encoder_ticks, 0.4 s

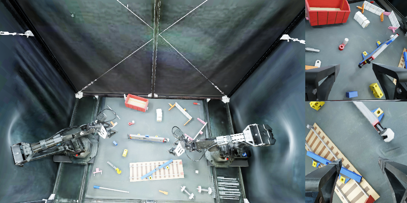R joints 2 -16 55 -30 12 77, 4 -124 111, 8 65 -76, 70 -58 -42, 62. L joints 34 -52 70 -21 22 -4, 108 249 150, 29 -71 -64, -67 -63 40, 62. Camera -229 15 1235, 45 -1 -89, 2 -100 2
2069,1860,2677,1710,2181,2921,62,2430,1458,2850,1804,2298,2004,62

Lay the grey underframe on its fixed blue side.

2064,1817,2575,1888,2340,2661,62,2430,1458,2850,1804,2299,2004,62
